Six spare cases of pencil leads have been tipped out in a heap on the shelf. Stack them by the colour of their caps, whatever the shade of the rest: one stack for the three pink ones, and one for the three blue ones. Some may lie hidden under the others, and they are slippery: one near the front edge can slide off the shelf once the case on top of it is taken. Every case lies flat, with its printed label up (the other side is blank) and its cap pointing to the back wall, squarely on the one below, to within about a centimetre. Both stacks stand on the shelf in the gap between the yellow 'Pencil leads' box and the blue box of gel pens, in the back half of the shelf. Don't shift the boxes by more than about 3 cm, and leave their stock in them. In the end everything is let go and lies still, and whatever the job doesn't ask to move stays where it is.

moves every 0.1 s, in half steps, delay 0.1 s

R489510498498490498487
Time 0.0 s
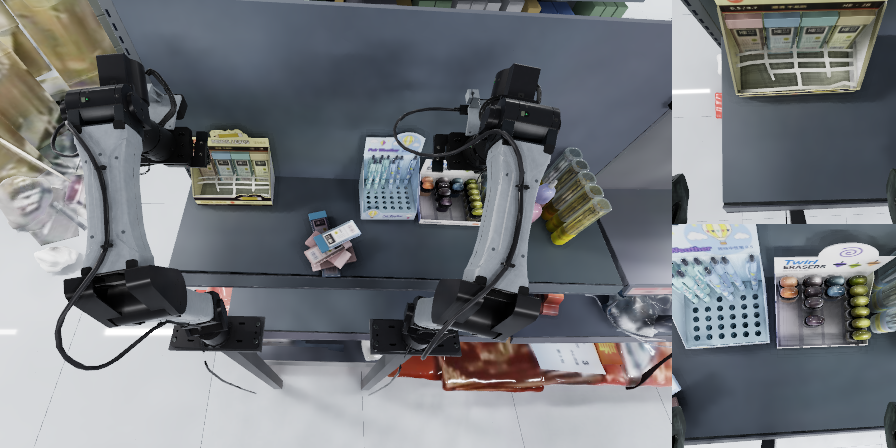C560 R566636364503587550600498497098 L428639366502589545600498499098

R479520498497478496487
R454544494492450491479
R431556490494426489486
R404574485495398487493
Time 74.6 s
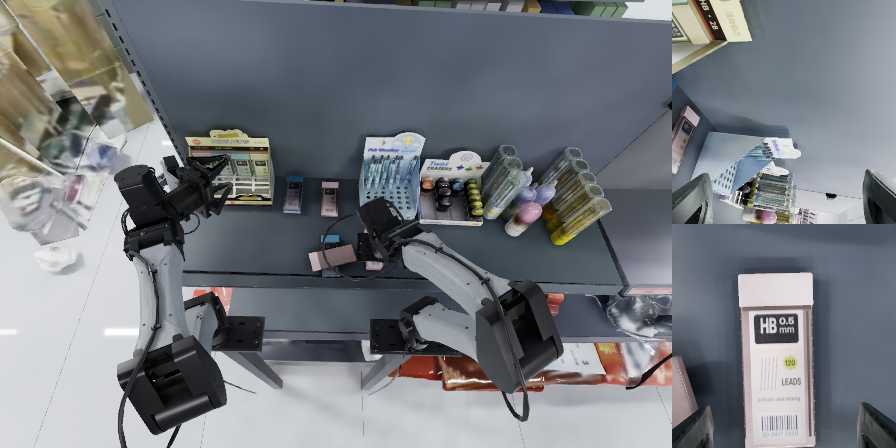C560 R532700346501591541600500499071 L447650368555521581512402517074

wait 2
R499516506505500503500
R496532511509500506500
R495542517510500508500
R491538526510500508500
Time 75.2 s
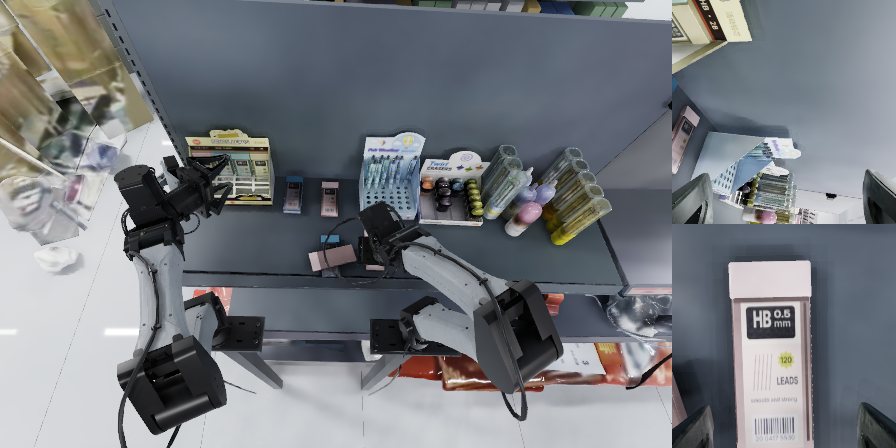C560 R533706345500591540600500499071 L447650368555521581512402517074

R486526533507500507500
R485522531505500503500
R486514525502500502500
R492508520
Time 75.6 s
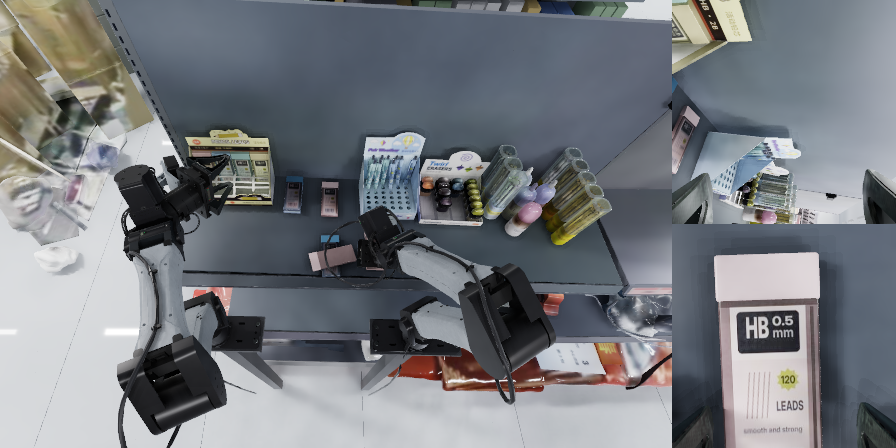C560 R533711347500592540600501498071 L447650368555521581512402517074

R493502516
R494498513
R496498511
R496500509
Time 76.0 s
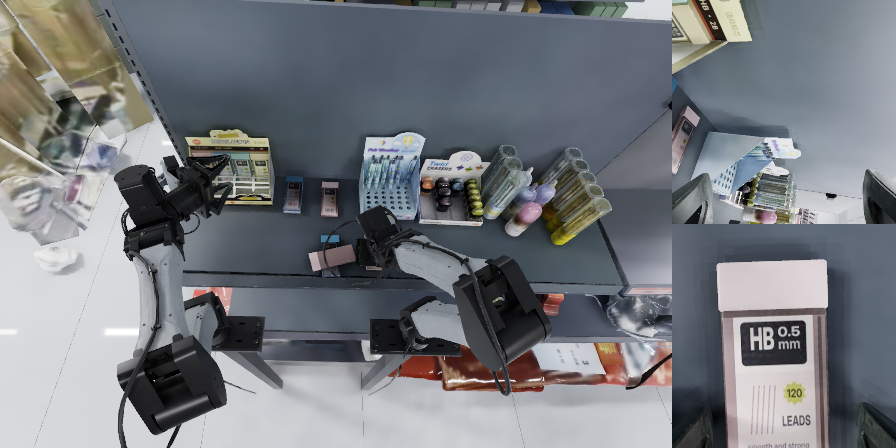C560 R532711348499591541600501498071 L447650368555521581512402517074

R498500509
R497500507
R497498507
R497498505
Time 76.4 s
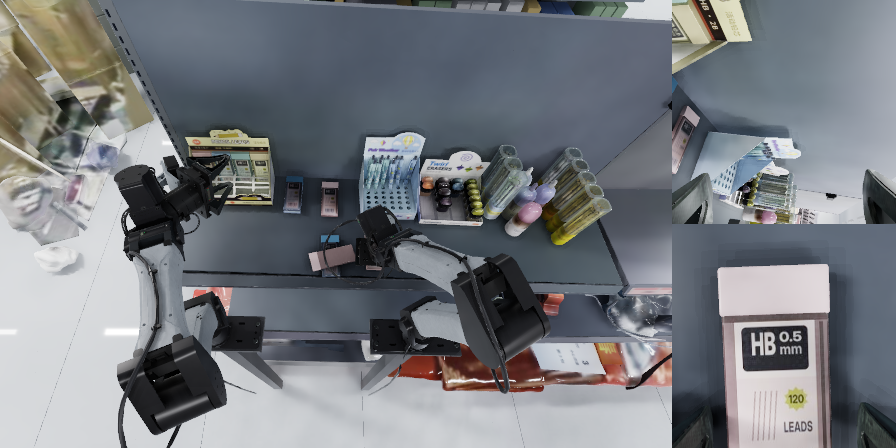C560 R532711349499591541600502498071 L447650368555521581512402517074

R498498502
hold
hold
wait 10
R500498500500500500468
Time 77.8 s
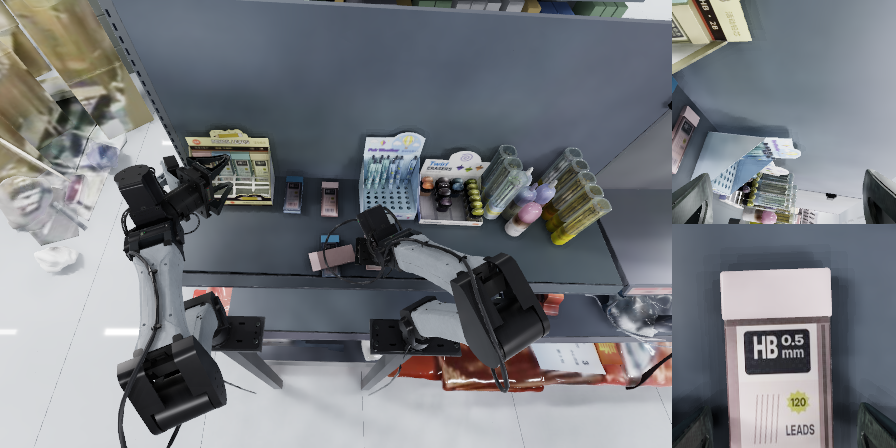C560 R532711349499591541600502498071 L447650368555521581512402517074

R500498500500500500468
R500500500500500500483
R500500500500500500493
R500500500500500500493
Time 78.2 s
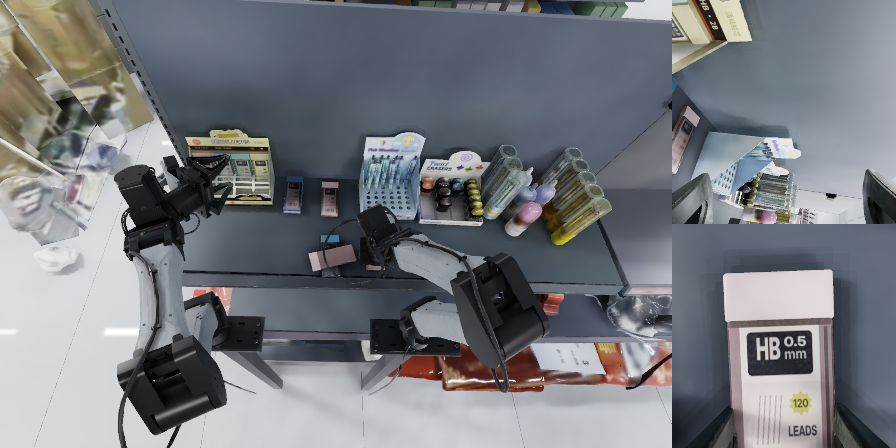C560 R532711349499591541600502498047 L447650368555521581512402517074

R500500500500500500493
R500494500502500502490
R500490500505500503490
R500472502516500509504
R500458502525500514500
R489446506532498516500
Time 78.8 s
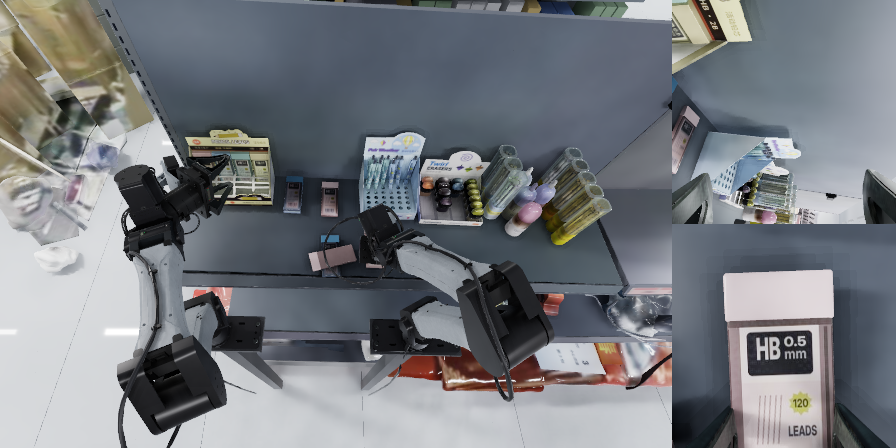C560 R531706351495587549600507499047 L447650368555521581512402517074

R477444508530496517500
R446448524518494511490
R420450541511492506504
R389454570502490502500
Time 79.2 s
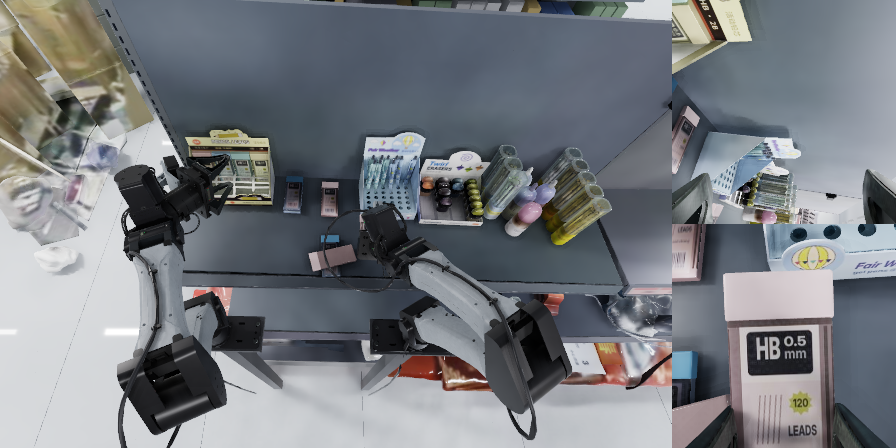C560 R523696353485580559599514507047 L447650368555521581512402517074

R372464589495492497500
R365488592493492493490
R366500590492492491490
R395514568492494491504
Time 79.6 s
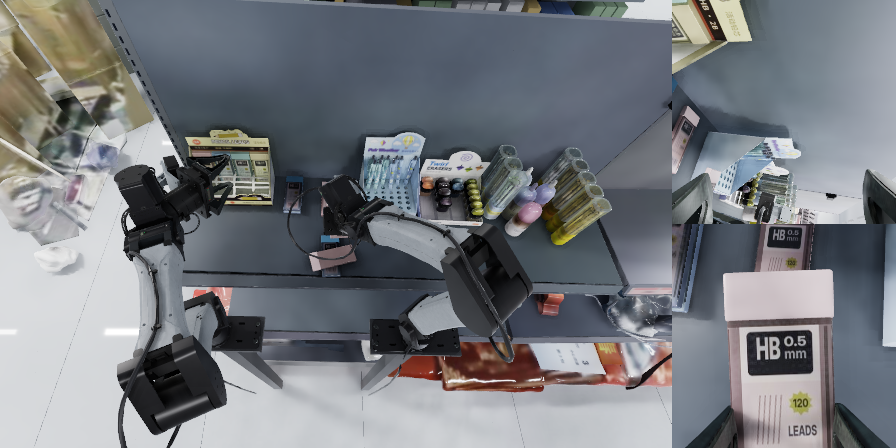C560 R500693368483584552598511515046 L447650368555521581512402517074

R419522554492496489500
R456520527494498491500
R478516514497500493500
R496514501497502494490
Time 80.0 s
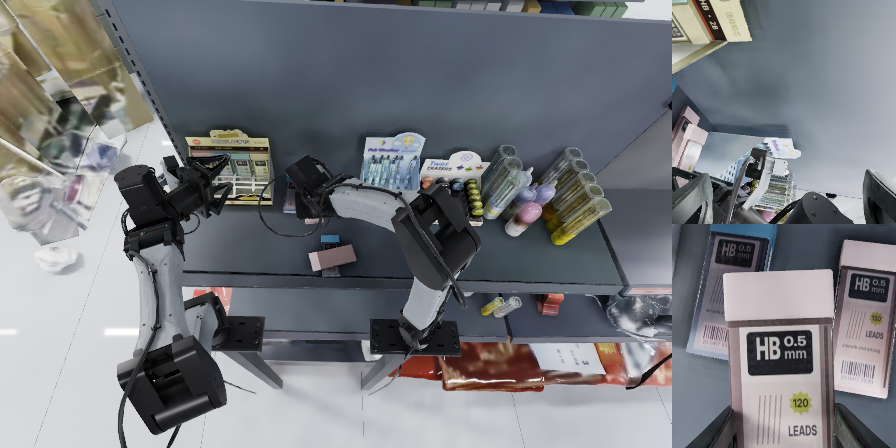C560 R489695375484586548598509518047 L447650368555521581512402517074

R502512500
R500512502499502496504
R500512502
R500510502
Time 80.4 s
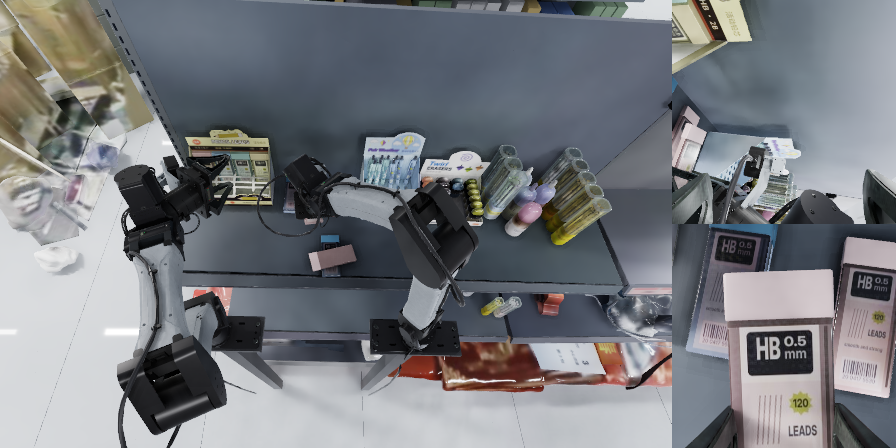C560 R489695374484586548598508518046 L447650368555521581512402517074

R500510502500502498490
R500508502502502498504
R500504502
hold
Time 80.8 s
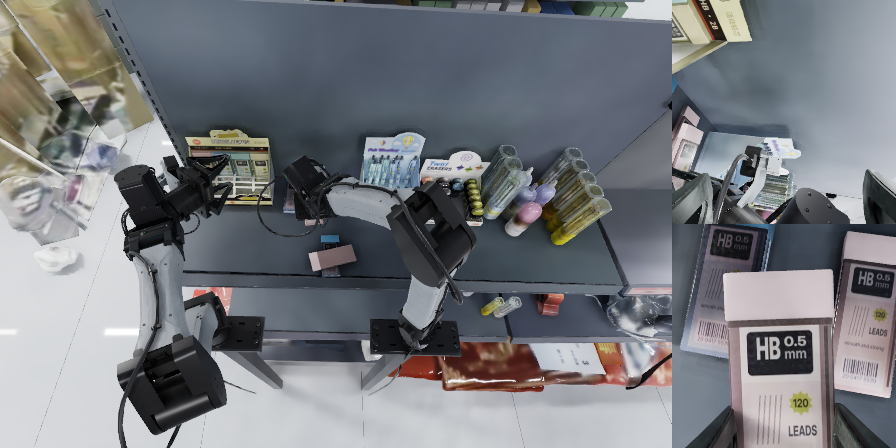C560 R489697374485587547598507518047 L447650368555521581512402517074

R499500504502502500490
R501500504500502500504
hold
hold
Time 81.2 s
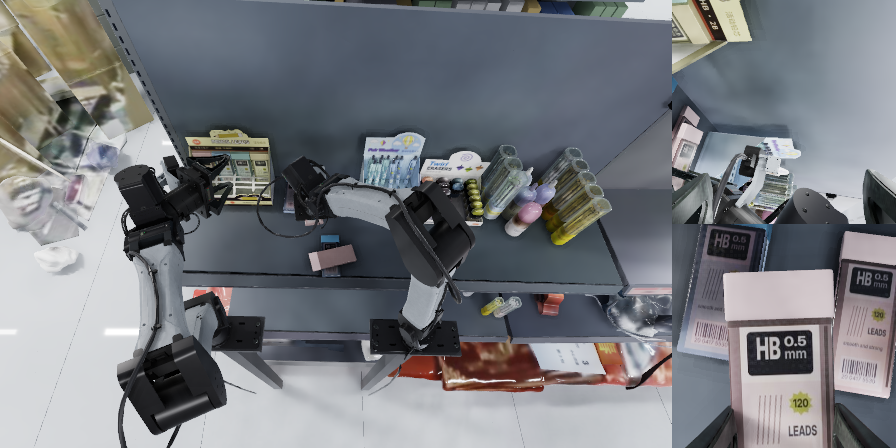C560 R489697375486587548598506517047 L447650368555521581512402517074

R498496502500500502490
R498498500500500502504
hold
hold
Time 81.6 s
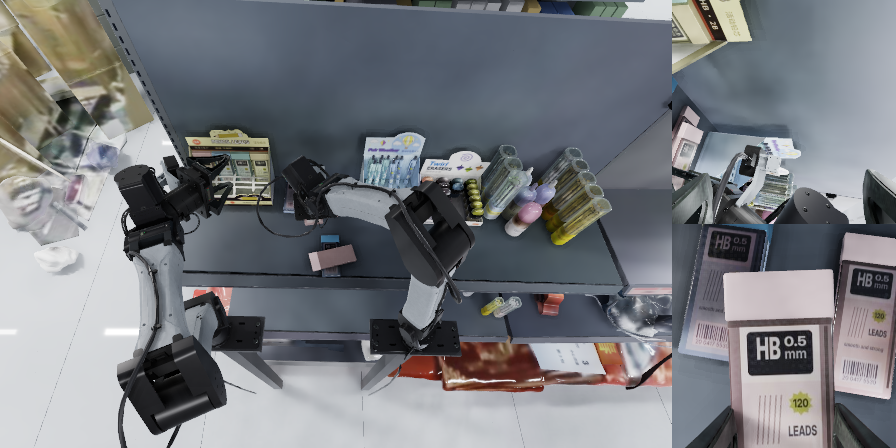C560 R489697375486587548598506517046 L447650368555521581512402517074

R520512523497508496490
R541524545493518495490
R556540561488524492504
R567550565486526488500
